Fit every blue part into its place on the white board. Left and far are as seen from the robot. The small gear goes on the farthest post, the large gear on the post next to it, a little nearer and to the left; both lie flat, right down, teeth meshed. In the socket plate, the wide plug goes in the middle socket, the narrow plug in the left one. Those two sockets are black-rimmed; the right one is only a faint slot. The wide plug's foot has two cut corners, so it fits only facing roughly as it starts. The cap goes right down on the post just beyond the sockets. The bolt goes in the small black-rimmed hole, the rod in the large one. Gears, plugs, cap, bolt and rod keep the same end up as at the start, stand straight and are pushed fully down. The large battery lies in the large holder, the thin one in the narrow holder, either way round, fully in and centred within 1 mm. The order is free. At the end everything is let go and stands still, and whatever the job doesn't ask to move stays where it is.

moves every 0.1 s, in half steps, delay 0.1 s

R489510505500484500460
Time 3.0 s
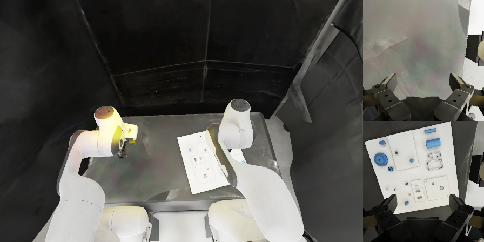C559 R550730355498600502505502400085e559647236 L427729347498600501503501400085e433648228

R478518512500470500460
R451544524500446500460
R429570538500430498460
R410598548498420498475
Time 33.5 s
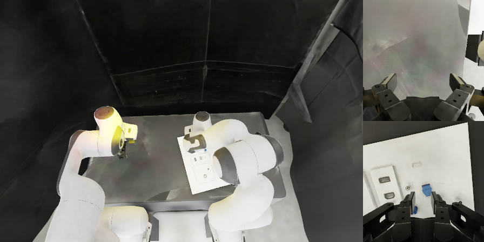C559 R521790380499600499498501600028e549645303 L427729347498600501503501400085e433648228

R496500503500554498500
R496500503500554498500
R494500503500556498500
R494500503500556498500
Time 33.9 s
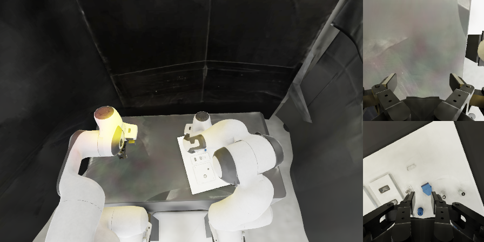C559 R521790380499600499523501597028e549645303 L427729347498600501503501400085e433648228

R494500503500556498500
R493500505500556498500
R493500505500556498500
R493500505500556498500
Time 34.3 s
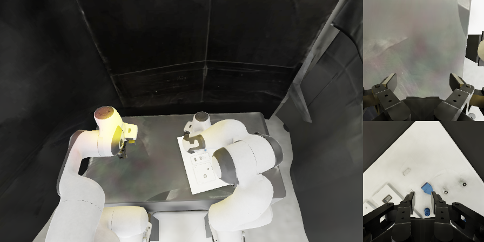C559 R521790379499600499550501586028e548646303 L427729347498600501503501400085e433648228

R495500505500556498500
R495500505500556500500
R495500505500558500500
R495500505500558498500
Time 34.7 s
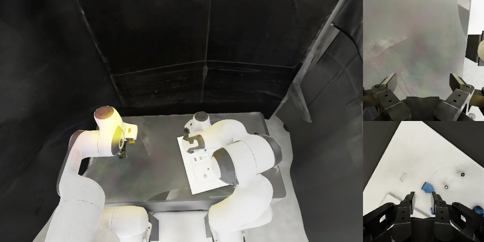C559 R520790379499600499571501570028e548646303 L427729347498600501503501400085e433648228

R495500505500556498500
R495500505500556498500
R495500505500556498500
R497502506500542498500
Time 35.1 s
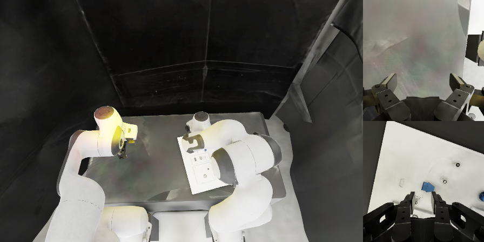C559 R520790380499600499586501552028e547646303 L427729347498600501503501400085e433648228

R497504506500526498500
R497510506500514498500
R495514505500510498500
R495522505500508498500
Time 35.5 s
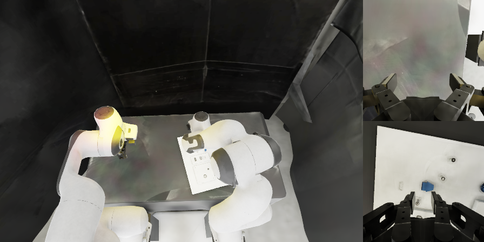C559 R520790380499600499591501541028e547646303 L427729347498600501503501400085e433648228

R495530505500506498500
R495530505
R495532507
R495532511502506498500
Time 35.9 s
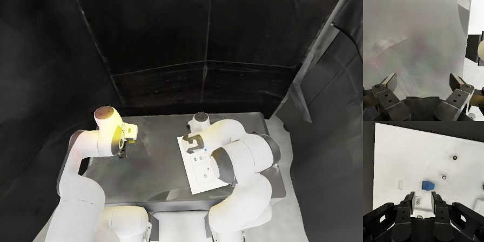C559 R520792379499600498591501541028e547646304 L427729347498600501503501400085e433648228

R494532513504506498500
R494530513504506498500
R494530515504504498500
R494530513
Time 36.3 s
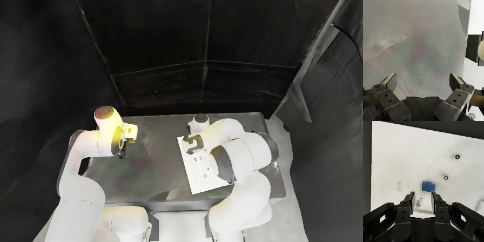C559 R520794378499600498591502540028e546647306 L427729347498600501503501400085e433648228

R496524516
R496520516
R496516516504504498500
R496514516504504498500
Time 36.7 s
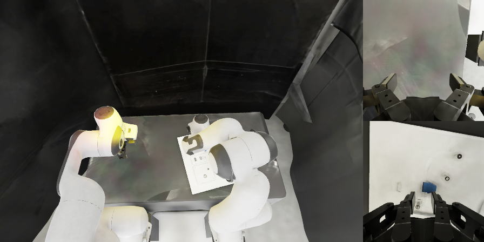C559 R520796378499600498592502540028e546648307 L427729347498600501503501400085e433648228

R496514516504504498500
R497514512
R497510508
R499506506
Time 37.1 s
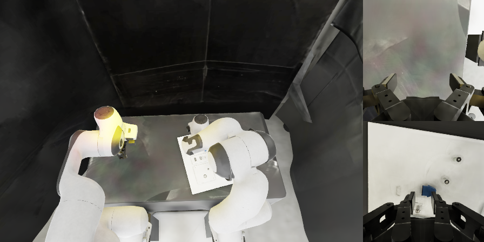C559 R520797380499600499592501539028e546648308 L427729347498600501503501400085e433648228

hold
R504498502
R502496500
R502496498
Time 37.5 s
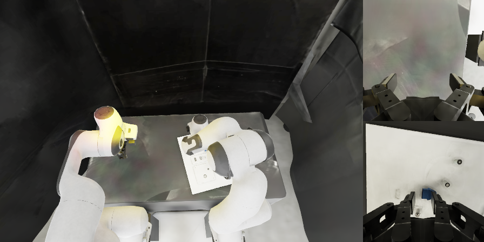C559 R519798381500600500592501539028e545649309 L427729347498600501503501400085e433648228

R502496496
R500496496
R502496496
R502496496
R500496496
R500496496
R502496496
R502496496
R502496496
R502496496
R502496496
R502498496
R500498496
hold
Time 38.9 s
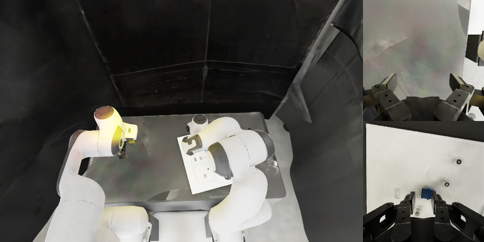C559 R520798380500600500592500539028e545649309 L427729347498600501503501400085e433648228

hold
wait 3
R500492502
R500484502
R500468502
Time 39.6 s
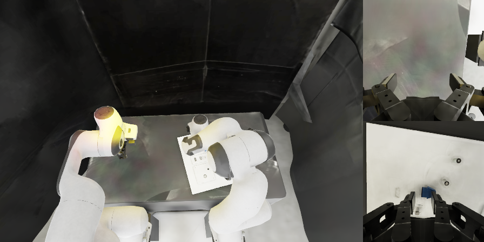C559 R520797380500600500592500539028e545649308 L427729347498600501503501400085e433648228

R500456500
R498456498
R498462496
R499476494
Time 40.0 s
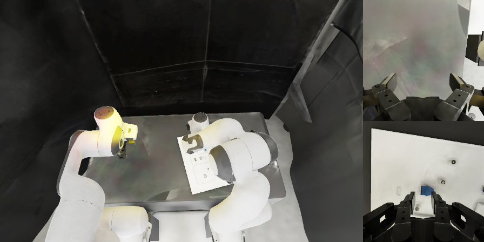C559 R520791381500600501592500539028e546647305 L427729347498600501503501400085e433648228

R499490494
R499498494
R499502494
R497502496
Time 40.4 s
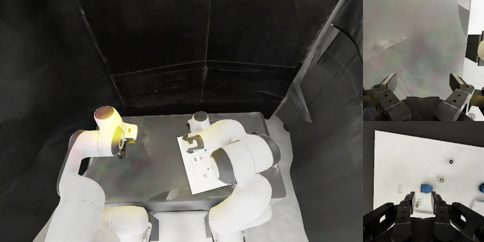C559 R520790381500600501592500539028e547646303 L427729347498600501503501400085e433648228

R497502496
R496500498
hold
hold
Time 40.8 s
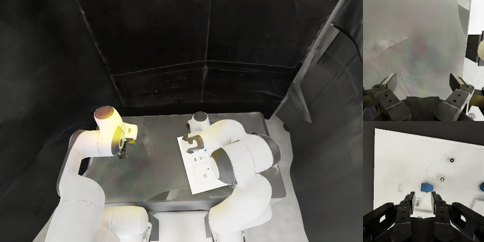C559 R520790380500600500592500539028e547646303 L427729347498600501503501400085e433648228

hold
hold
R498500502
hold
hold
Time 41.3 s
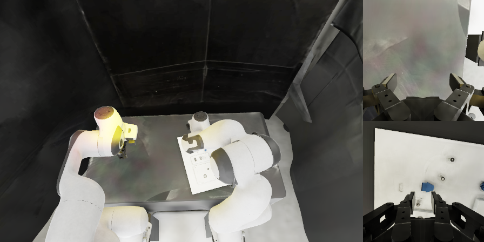C559 R520790380500600500592500538028e547646303 L427729347498600501503501400085e433648228

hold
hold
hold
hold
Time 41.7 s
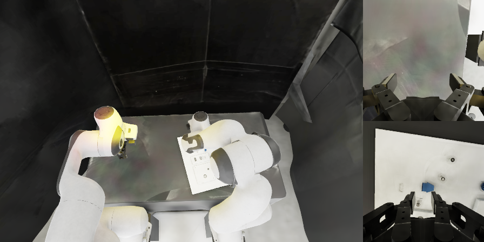C559 R520790380500600500592501538028e547646303 L427729347498600501503501400085e433648228

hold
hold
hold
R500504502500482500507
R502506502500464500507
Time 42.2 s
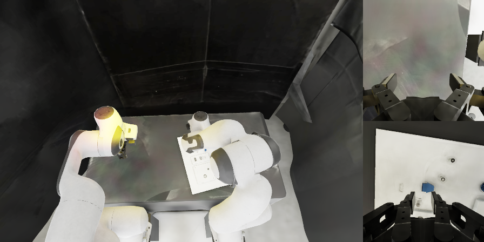C559 R520790380500600500592501540028e547646303 L427729347498600501503501400085e433648228

R502512504500438500507
R503518506500422500500
R503524508500410500500
R503530508500404498500
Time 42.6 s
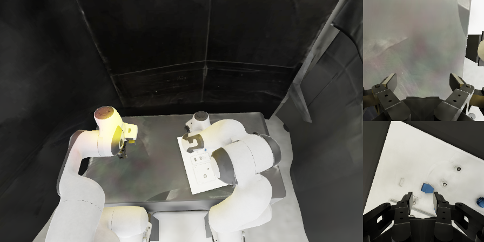C559 R520790380499600499571501570035e547646303 L427729347498600501503501400085e433648228

R503532510500402498500
R501532512502400498500
R500530514502398498500
R500528514504398498500
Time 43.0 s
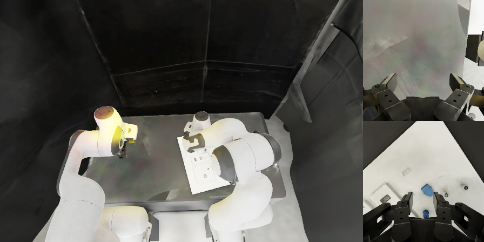C559 R521792380499600498528503596035e549647305 L427729347498600501503501400085e433648228

R500524514504398498500
R500522514504398498500
R498518514504428498500
R497518512504458498500
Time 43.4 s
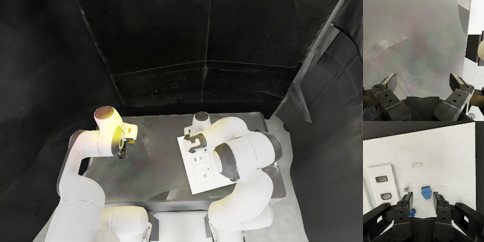C559 R521793380500600498485502599035e550647307 L427729347498600501503501400085e433648228

R497516512504480498500
R497516510504490498500
R497516510504494498500
R499516512504494498500
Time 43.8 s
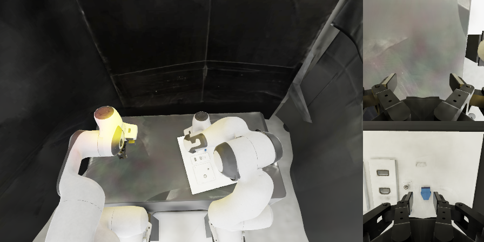C559 R521794380500600498473502596035e550648307 L427729347498600501503501400085e433648228

R499516510
R497512506
R498506504
hold
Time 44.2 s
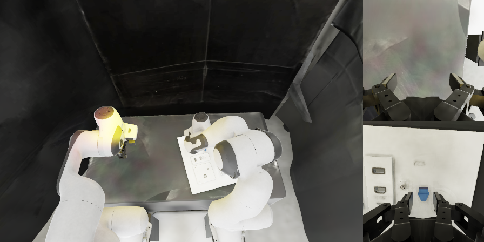C559 R521796382500600499470501595035e550649309 L427729347498600501503501400085e433648228

hold
R500494500
R500496498
R502496496
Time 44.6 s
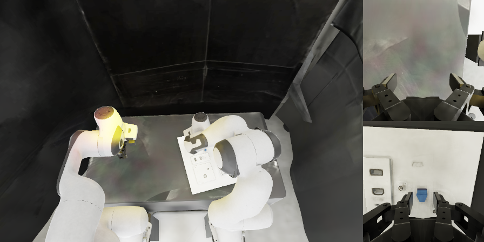C559 R521796382500600499471501596035e550649310 L427729347498600501503501400085e433648228

R502496496
R502496496
R502496496
R502496496
R502496496
R502496496
R502496496
R502496496
R502496496
R502498496
R502498496
R502500496
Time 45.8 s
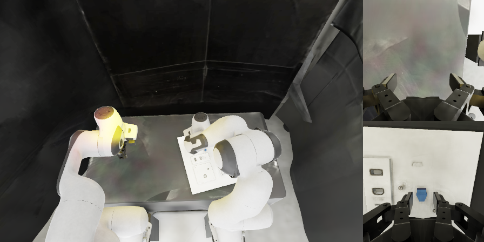C559 R521795382500600500471500596035e550649310 L427729347498600501503501400085e433648228

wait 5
R500506500
R500514500
R500514500
R500520502
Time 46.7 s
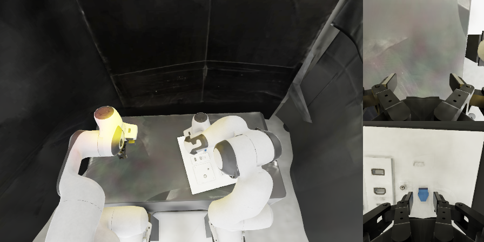C559 R521796381501600499471501596035e550649309 L427729347498600501503501400085e433648228

R500524504
R499524506
R499528506
R499532508
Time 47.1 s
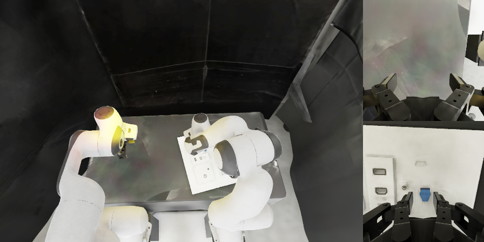C559 R521796381502600499471501596035e550649310 L427729347498600501503501400085e433648228

R497532508
R495530509
R493528511
R493524511
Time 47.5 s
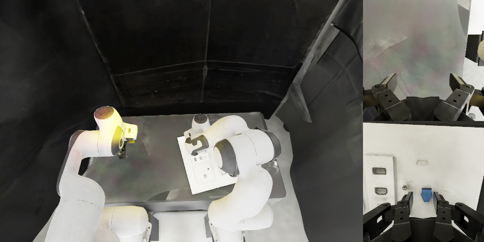C559 R522798380502600499471502596035e551649311 L427729347498600501503501400085e433648228

R493522511
R492520513
R494520513
R495518511
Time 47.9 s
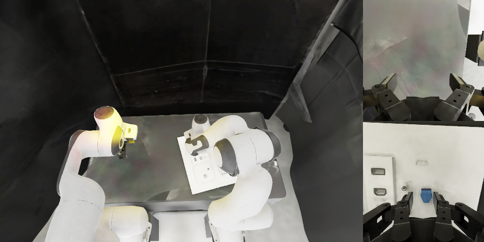C559 R522799381501600499471501596035e551650312 L427729347498600501503501400085e433648228

R493514509
R493508507
R493500507
R496496503
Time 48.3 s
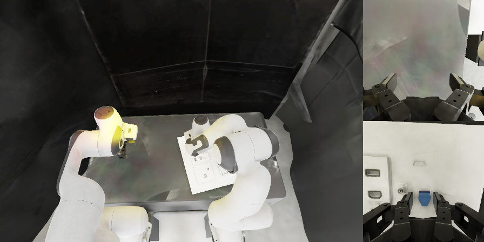C559 R521801381500600499471501596035e551651314 L427729347498600501503501400085e433648228

R500494502
R502496498
R504496497
R504496497
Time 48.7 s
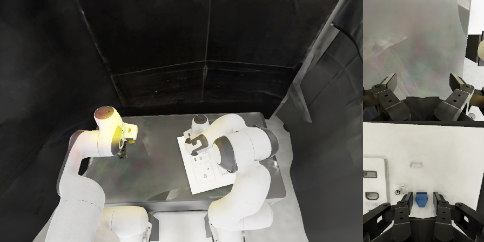C559 R521801382500600499471501596035e550651314 L427729347498600501503501400085e433648228

R504496497
R502496496
R502496496
R502496496
R502496496
R502496496
R502496496
R502496496
R502496498
R502496498
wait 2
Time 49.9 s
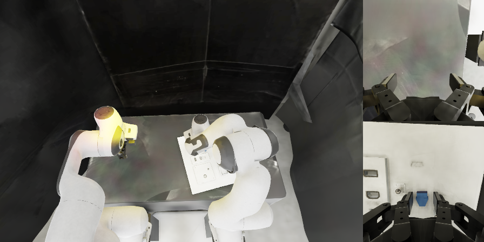C559 R521800382501600499471501596035e550651314 L427729347498600501503501400085e433648228

hold
hold
hold
hold
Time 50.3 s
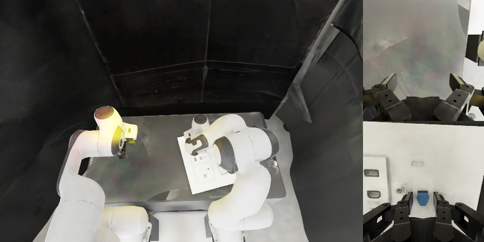C559 R521800382501600499471501596035e550651314 L427729347498600501503501400085e433648228

hold
R500500502500500500466
R500500502500500500466
R500500502500500500466
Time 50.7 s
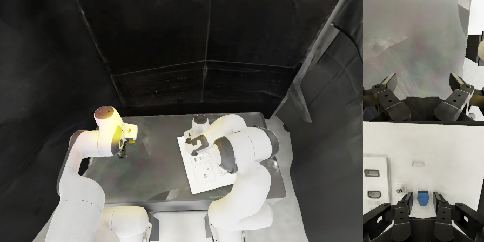C559 R521800382501600499471501596027e550651313 L427729347498600501503501400085e433648228

R500500502500500500481
R500500502500500500481
R500500502500500500481
R500490502
R500478502
R485460508500512500490
R470446513500524500490
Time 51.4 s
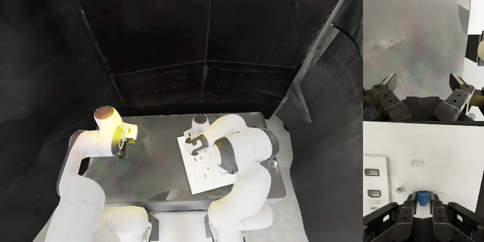C559 R521799382501600500472501596019e550650312 L427729347498600501503501400085e433648228

R445454524500542502490
R424466531500554504490
R416492532498562504490
R416516530497566506490
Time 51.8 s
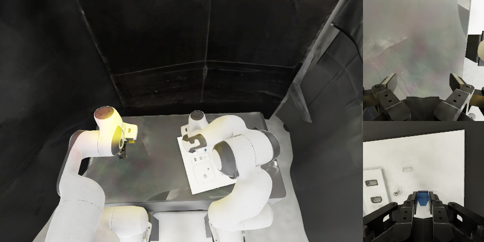C559 R516792385503600501490499600019e549649309 L427729347498600501503501400085e433648228

R437538523495568505490
R458556517495568505490
R476556513493550505490
R482550514495530505490
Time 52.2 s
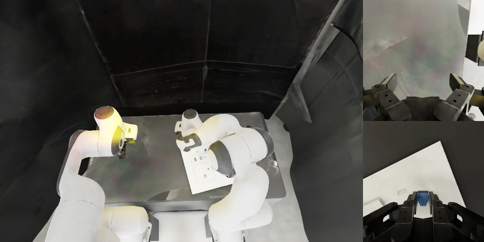C559 R509795387503600500525499597019e546651312 L427729347498600501503501400085e433648228

R482536516497516506490
R480526516499510506490
R480518514499506506490
R478516512499506506490
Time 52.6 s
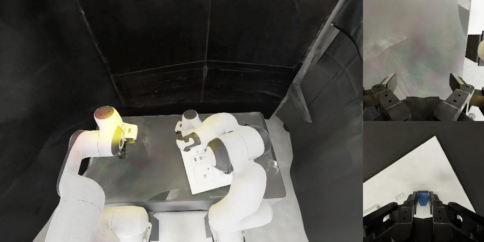C559 R510797387503600499530500596019e545652315 L427729347498600501503501400085e433648228

R478516512499504506490
R479516510499504506490
R483516510
R489514507
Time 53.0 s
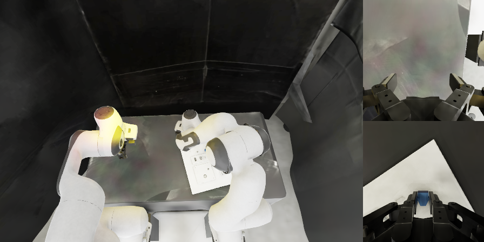C559 R508798388501600499531500595019e544653316 L427729347498600501503501400085e433648228

R495510505
R500504504
hold
R502494500
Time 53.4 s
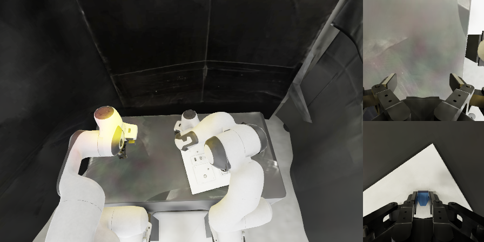C559 R507800389500600499532501595019e544654318 L427729347498600501503501400085e433648228

R502494498
R502494496
R502494496
R502494496
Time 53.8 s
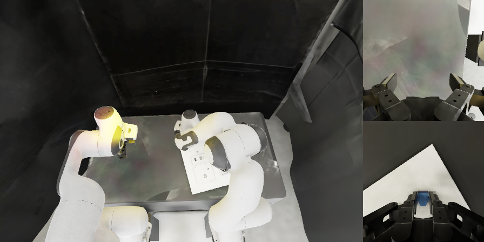C559 R507800389500600499531501595019e544654318 L427729347498600501503501400085e433648228

R502494496
R502494496
R502494496
R502494496
R502496496
R503498494
R503498494
